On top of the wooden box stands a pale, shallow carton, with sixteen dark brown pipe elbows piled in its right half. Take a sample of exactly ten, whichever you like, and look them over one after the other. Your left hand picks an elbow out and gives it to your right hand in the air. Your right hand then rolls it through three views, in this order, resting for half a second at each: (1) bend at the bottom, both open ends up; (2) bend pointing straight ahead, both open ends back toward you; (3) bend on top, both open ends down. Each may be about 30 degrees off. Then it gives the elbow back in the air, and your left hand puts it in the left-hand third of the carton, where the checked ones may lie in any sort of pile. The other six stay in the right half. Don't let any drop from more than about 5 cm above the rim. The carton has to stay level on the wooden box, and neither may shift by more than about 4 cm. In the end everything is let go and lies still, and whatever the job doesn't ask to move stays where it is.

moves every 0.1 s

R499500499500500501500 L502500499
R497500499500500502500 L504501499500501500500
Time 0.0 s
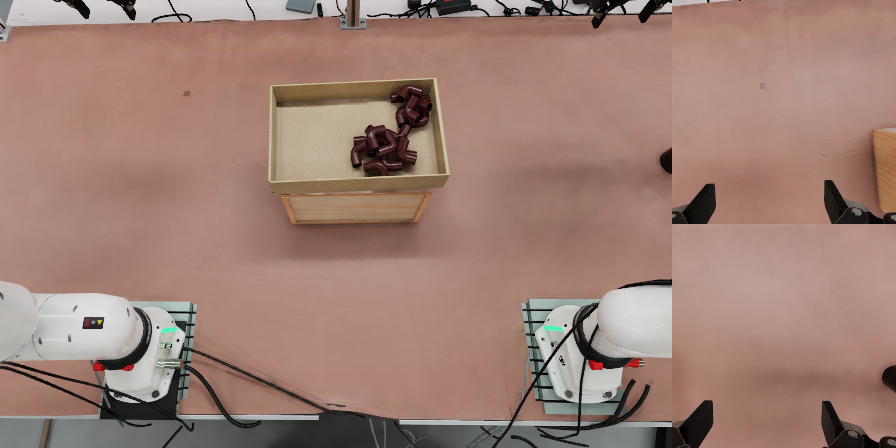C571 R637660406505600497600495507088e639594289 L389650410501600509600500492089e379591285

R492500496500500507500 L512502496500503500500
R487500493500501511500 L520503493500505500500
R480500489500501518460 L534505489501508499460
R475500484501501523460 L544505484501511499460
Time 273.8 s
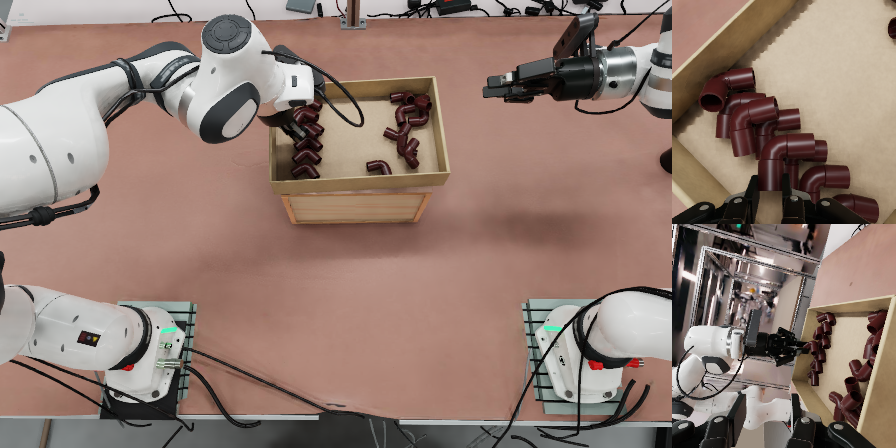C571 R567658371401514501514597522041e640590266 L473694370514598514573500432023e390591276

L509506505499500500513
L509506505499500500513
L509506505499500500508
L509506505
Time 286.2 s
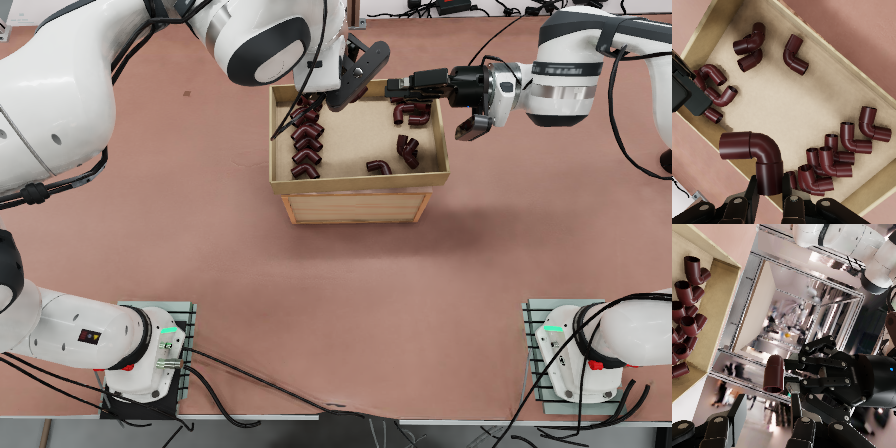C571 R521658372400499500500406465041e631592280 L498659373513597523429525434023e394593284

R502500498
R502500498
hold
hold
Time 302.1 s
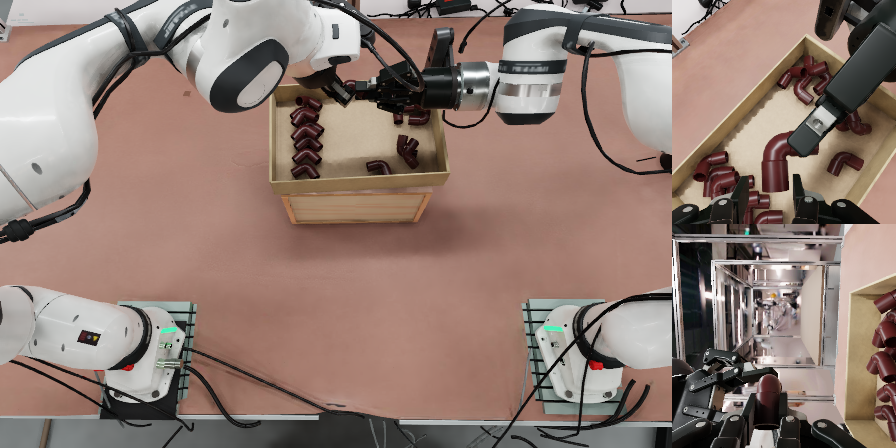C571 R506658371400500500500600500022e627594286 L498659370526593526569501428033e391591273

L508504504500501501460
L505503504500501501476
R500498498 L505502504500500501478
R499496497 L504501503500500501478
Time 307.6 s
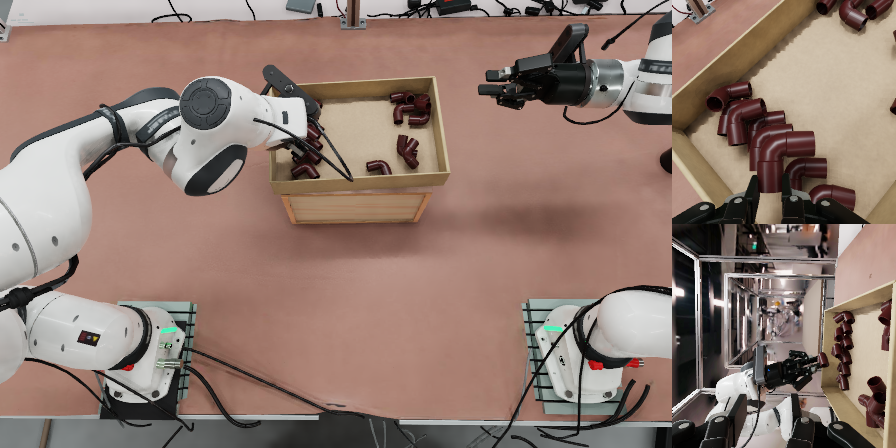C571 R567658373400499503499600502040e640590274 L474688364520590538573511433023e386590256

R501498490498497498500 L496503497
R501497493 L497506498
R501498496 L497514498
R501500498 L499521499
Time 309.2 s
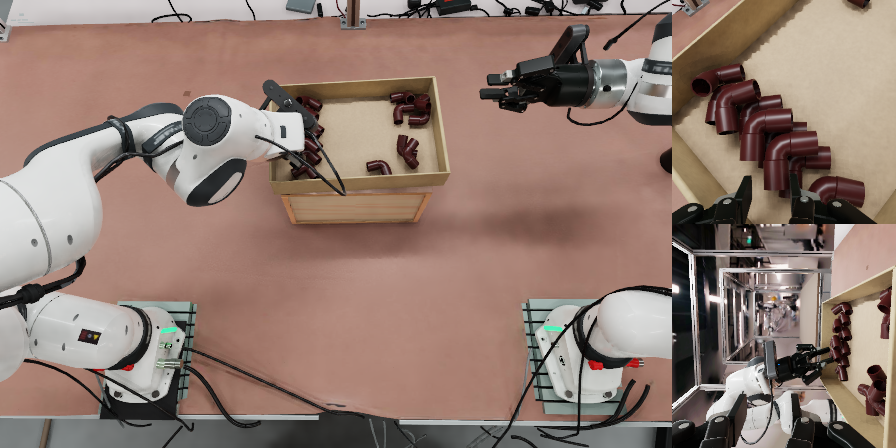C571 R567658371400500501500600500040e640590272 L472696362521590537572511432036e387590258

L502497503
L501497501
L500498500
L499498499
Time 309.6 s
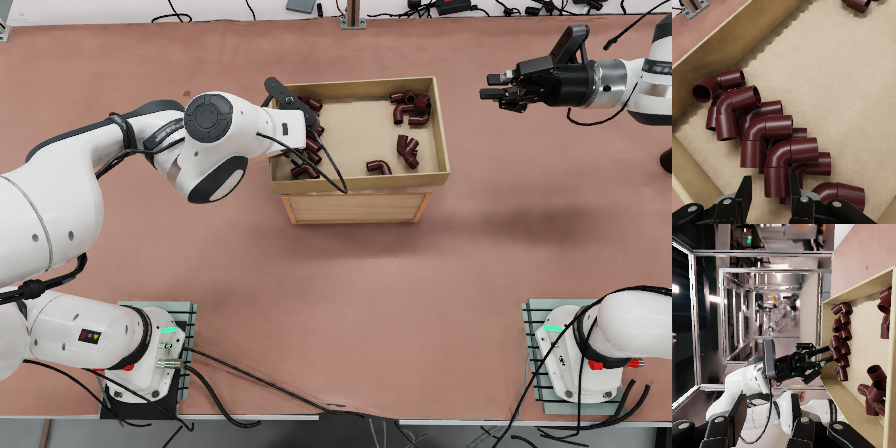C571 R567658371400500501500600500040e640590272 L473695363521590538572511432036e388590259

L499497498
R500500501496500500500 L502486498498497500500
R500500501493500500500 L504476497496495499500
R500500501479500500500 L521472493487486497500
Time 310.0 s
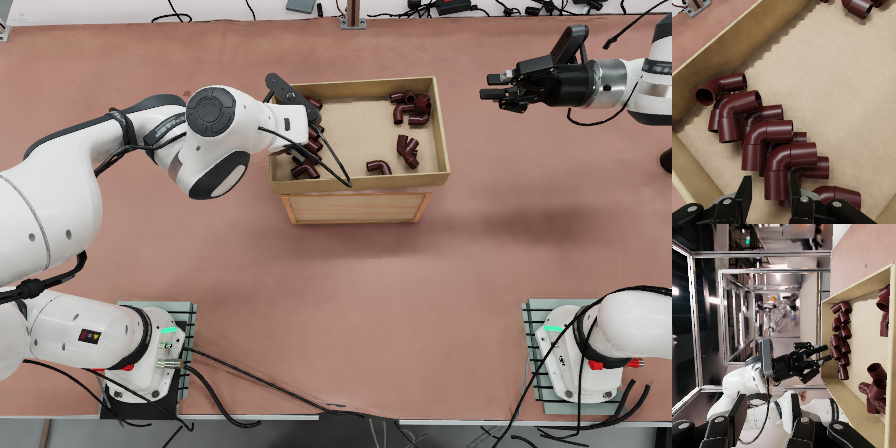C571 R567658371400501501500600496040e640590272 L474693364520591536575510434036e388590260

R500500501467500500500 L536472489479477495500
R500500501454500500500 L560481483472469494500
R500501501447500500500 L581491481467465494500
R500501501442500500500 L595501483464462496506
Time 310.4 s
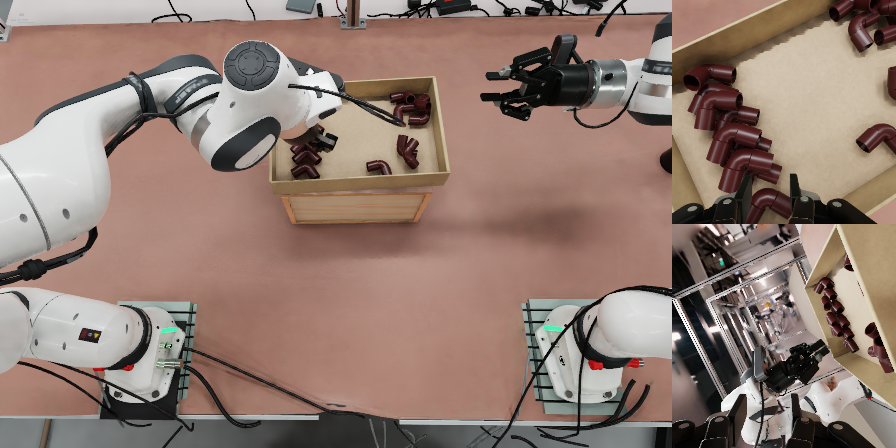C571 R567657371400501501500588452040e640590272 L488685357513597520592495462036e391591269

R500501501440500500500 L600507487463461498506
R500501501438500500500 L596509492463461501506
R500501501438500500500 L591511491463462504500
R500501501438500500500 L571511492470470506500
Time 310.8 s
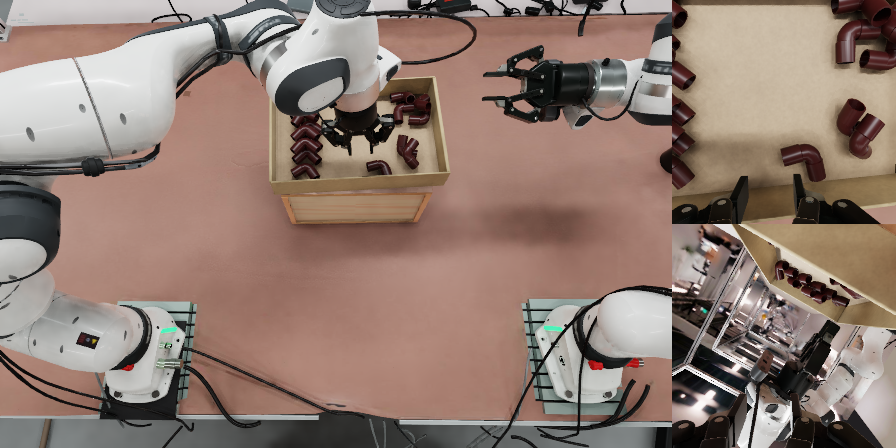C571 R567657371400501500500542409040e640590272 L512685354509599491599491506042e402601298

R500502501438500500500 L553509493478478506500
R500502500438500500500 L533505494487488504500
R500502500438500500500 L519498493493495502500
R500502500438500500500 L509494492
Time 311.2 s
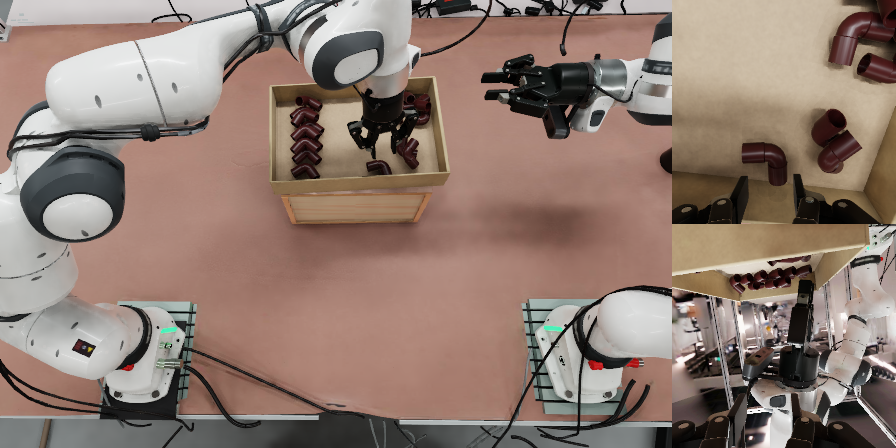C571 R567657371400501500500478402040e640590272 L522689355508597478597497523042e412613311

R500502500438500500500 L505493491
R500502500438500500500 L504495490
R500502499439500500500 L504497489
R500502499447500500500 L504499490
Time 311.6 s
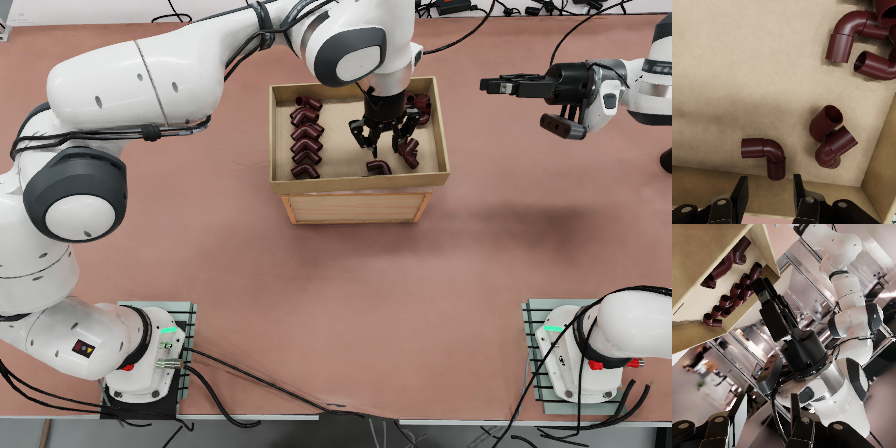C571 R567657371400500500500429429040e640590272 L522687354508597478597497523042e412613311

R500502499454500500500 L503499493
R500501499469500500500 L501499496
R500501499480500500500
R500501499489500500500 L498499500
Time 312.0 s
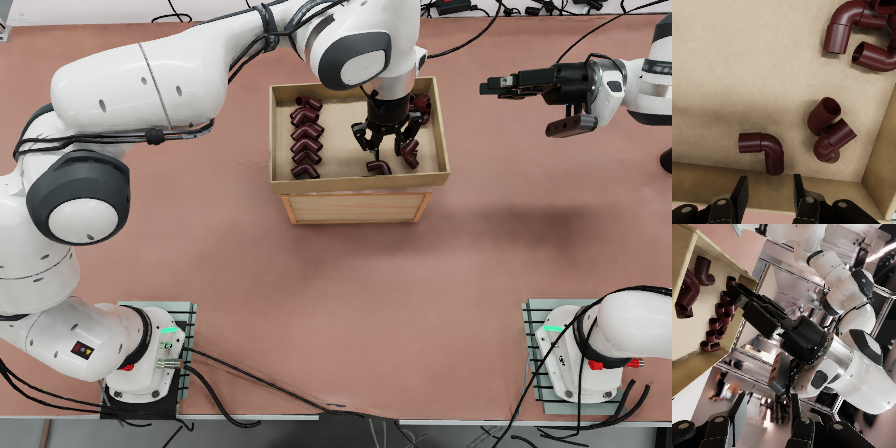C571 R567657371400500500500408461040e640590272 L523687352507597478598498521042e413613310

R500501499494500500500
R500501499496500500500 L499499499
L500498498
L500498498
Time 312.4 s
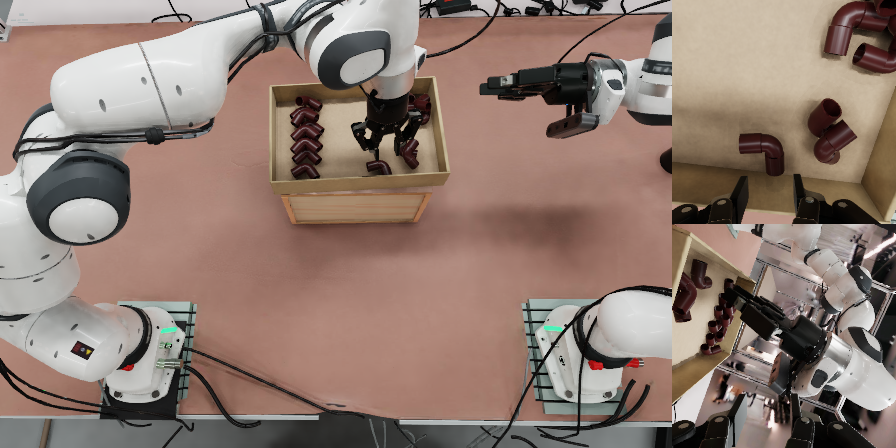C571 R567657371400500500500407464040e640590272 L523687352507597478598498522042e413613310

L499499499
hold
hold
hold
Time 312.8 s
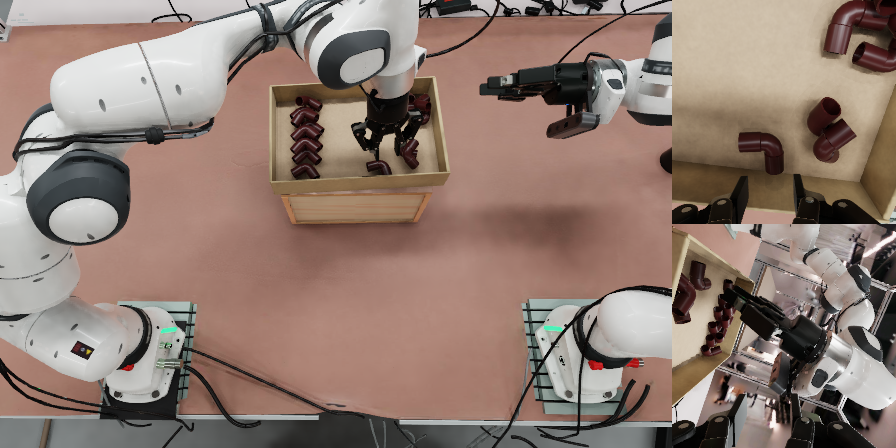C571 R567657371400500500500406465040e640590272 L523687352507597477598498522042e413613310

hold
hold
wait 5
L500503498
L500505497501500501500
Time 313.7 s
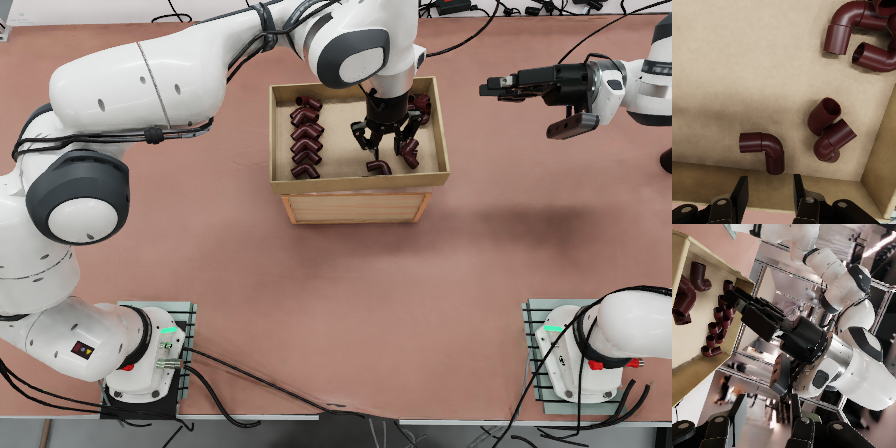C571 R567658371400500500500406466040e640590272 L523687352507597477598498521042e413613310

L502514495
L503521493502500502500
L505528493
L507531494503500501500
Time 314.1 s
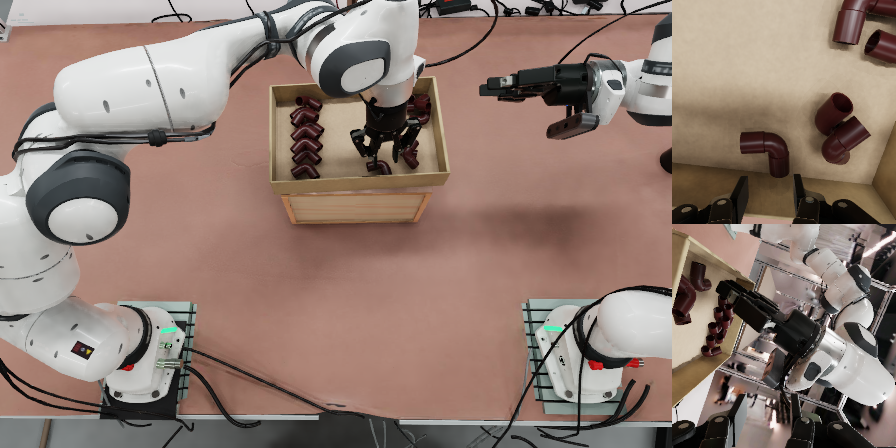C571 R567658371400500500500406466040e640590272 L523692350506597476598499520042e413613310

L507527497503499501500
L506521500504499501500
L506514503504499500500
L506509505504498500500
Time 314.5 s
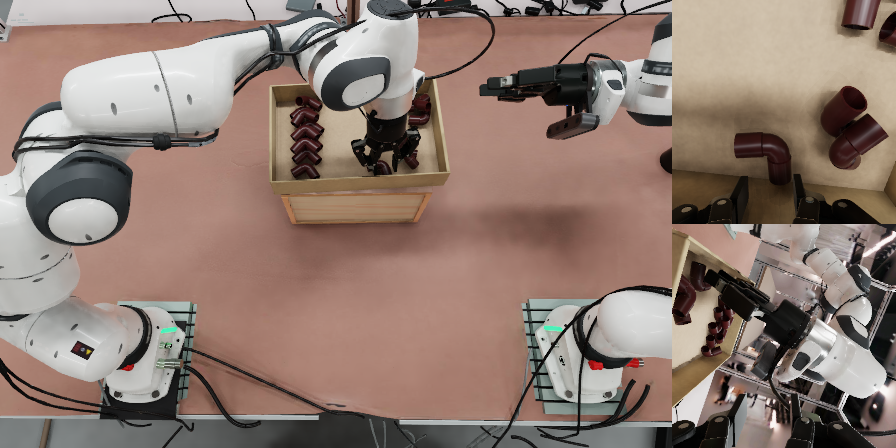C571 R567658371400500500500406466040e640590272 L523697348505597476598499520042e413613310

L506507506504498500500
L505505506504498501500
L505505506504498501500
L505505506503498501500
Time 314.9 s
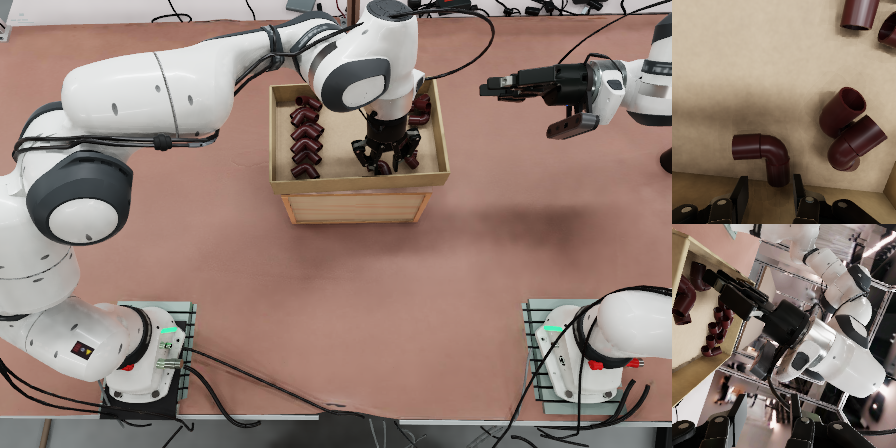C571 R567658371400500500500406466040e640590272 L523697348506597476598499520042e413613310

L504507505503499501500
L504508503
L504513501
L503518499
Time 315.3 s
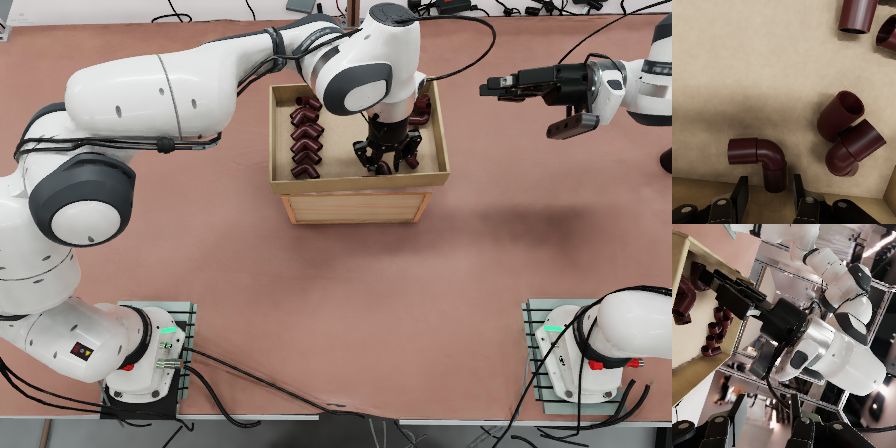C571 R567658371400500500500406466040e640590272 L524699348506598478598499520042e414613310

L503518499
L503517499
L503512501
L504508502
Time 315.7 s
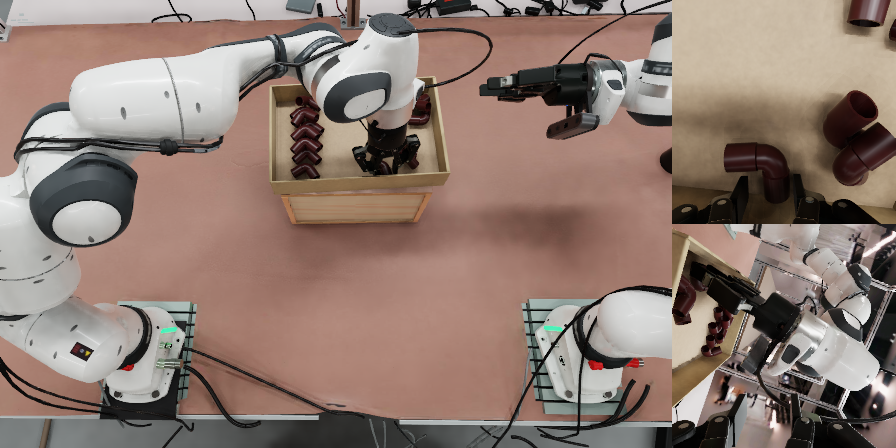C571 R567658371400500500500406466040e640590272 L523702348505598479598499520042e414613310

L504505502
L504505502
L504505502
L504505502
L504504501500499500460
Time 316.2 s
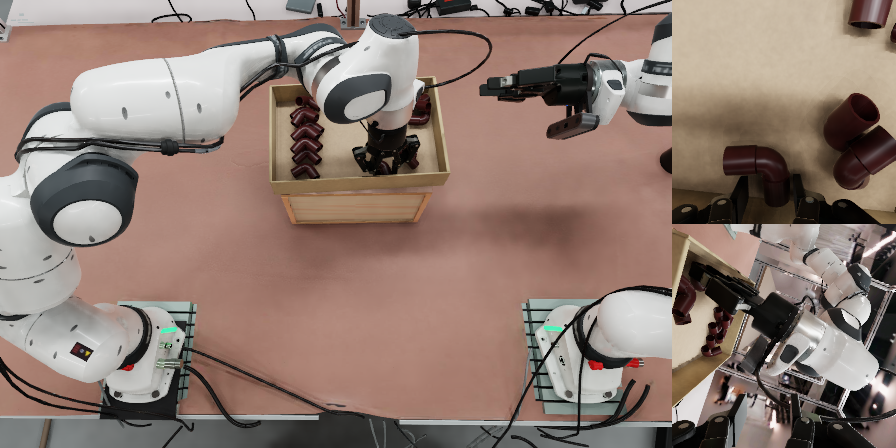C571 R567658371400500500500406465040e640590272 L524703348505598479598499521042e414613310

L504503501500499500460
L503501501500500500460
L503499501500500500475
L502499501500500500477
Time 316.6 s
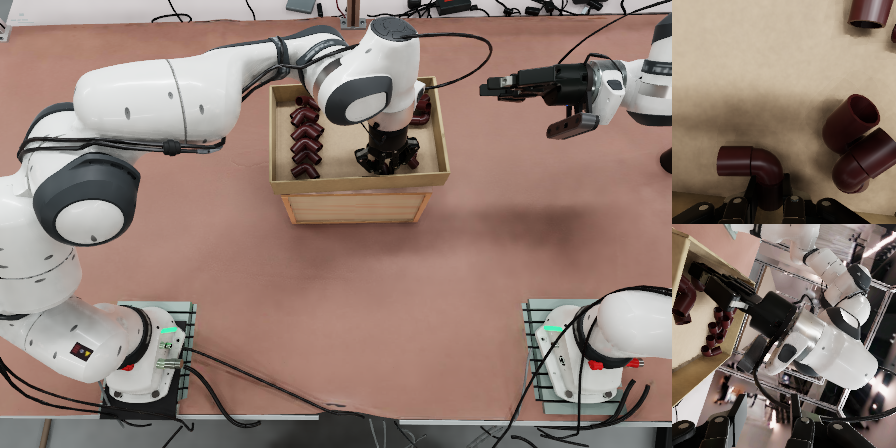C571 R567658371400500500500406465040e640590272 L524703348505598480598499521023e415614310

L502499501499500499477
L501499500499500500477
hold
hold
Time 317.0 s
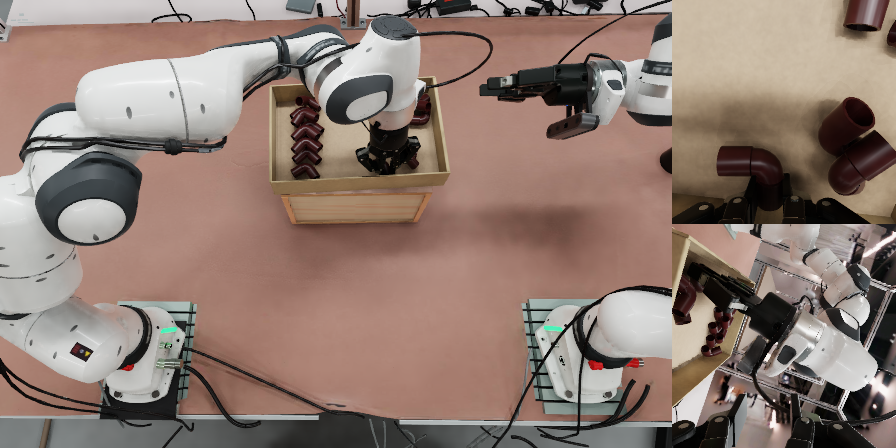C571 R567658371400500500500406465040e640590272 L525703349506598480598499521023e415614310

hold
L499499498
L499498498
L499497499
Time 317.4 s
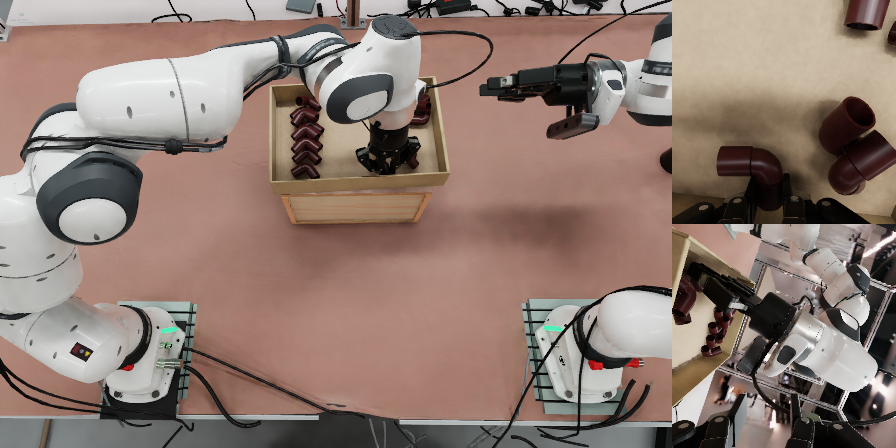C571 R567658371400500500500406465040e640590272 L525703348505598479598499521023e415614311

L499487500
L499477502
L498462504501503499490
L497451506502506498490
